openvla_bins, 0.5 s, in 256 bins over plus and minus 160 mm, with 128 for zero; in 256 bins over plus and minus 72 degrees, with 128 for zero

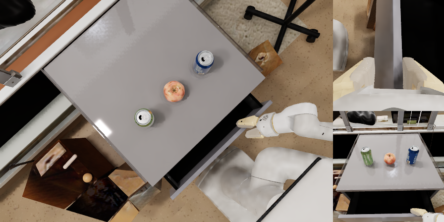R 340 81 1143, -62 18 76, -63 -69 -35, 55. Camera 1001, 0 -8 -100

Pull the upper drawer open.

138 138 127 124 132 127 87
